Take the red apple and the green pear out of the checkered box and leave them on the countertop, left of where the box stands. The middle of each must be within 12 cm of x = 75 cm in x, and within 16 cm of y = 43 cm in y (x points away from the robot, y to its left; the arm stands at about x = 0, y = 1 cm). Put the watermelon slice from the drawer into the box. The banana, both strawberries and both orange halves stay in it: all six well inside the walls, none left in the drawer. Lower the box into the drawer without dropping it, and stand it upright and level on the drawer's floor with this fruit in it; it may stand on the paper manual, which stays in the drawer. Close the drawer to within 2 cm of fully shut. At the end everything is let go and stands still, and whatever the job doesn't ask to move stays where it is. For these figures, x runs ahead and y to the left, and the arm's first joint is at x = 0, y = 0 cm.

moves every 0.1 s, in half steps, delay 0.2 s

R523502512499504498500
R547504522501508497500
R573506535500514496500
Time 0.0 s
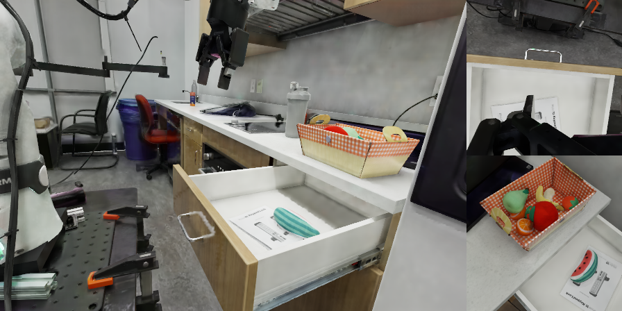C516 R483503374480598496446492584088e391404333

R587508545500516496500
R596510551500518496500
R600510554502520495500
R599510557502520495500
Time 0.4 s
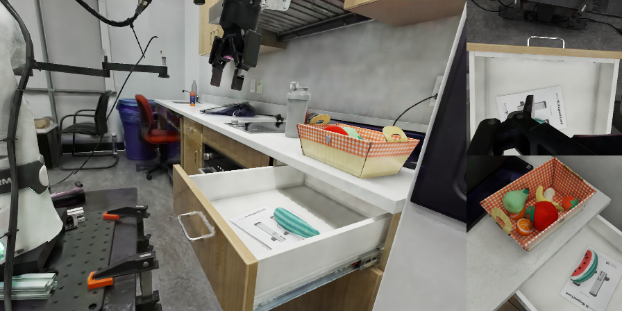C516 R493503378484599497450494587088e398404336

R599510557502520495500
R599508557502520495500
R599508557502520495500
R599508557502520495500
